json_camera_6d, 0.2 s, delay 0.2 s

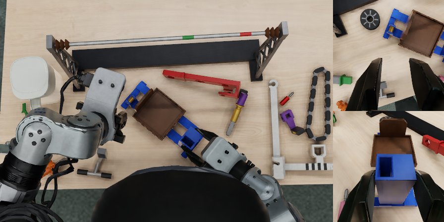R 52 59 745, -70 -49 52, 63 -76 14, 37. L -96 6 690, 17 -19 97, 95 31 -11, 31. Camera 821, 0 -18 -98
{"right": {"position": [0.052, 0.059, 0.745], "rotation": [-0.332, -0.428, -0.841, 0.632, -0.762, 0.138], "gripper": 0.037}, "left": {"position": [-0.096, 0.006, 0.690], "rotation": [0.279, -0.933, -0.229, 0.945, 0.308, -0.106], "gripper": 0.031}}

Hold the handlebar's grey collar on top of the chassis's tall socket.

{"right": {"position": [0.053, 0.064, 0.748], "rotation": [-0.340, -0.440, -0.831, 0.631, -0.762, 0.145], "gripper": 0.000}, "left": {"position": [-0.115, 0.055, 0.728], "rotation": [0.194, -0.973, -0.124, 0.978, 0.202, -0.060], "gripper": 0.041}}
